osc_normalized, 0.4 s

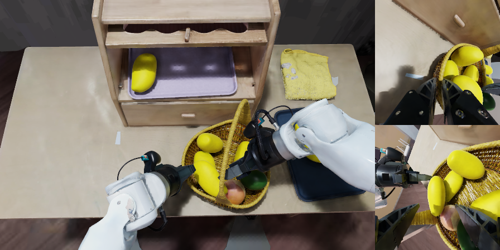R 344 -117 134, -19 69 -70, 52 -53 -66, 75. L 359 -1 78, 45 -42 -79, 24 -80 56, 11. Camera 149 1 870, 41 -1 -91, -1 -100 1

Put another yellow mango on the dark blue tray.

[-0.010, 0.039, -0.040, 0.000, 0.000, 0.000, -0.86, 0.000, 0.000, 0.000, 0.000, 0.000, 0.000, 1.00]
